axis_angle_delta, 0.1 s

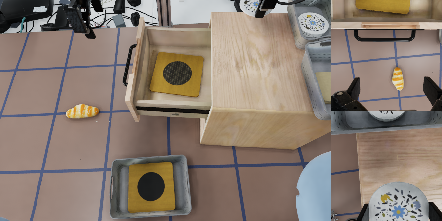R 645 -250 416, 0 1 -100, -100 9 0, 81. L 598 161 424, 0 0 -100, -100 10 0, 88. Camera 175 -26 807, 42 4 -91, -2 -100 -5

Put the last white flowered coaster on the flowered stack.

right position: 0.1 -11.7 3.0; rotation: 0.02 -0.70 0.71 0.2; gripper: 7.6
left position: 0.0 0.0 0.0; gripper: 8.9
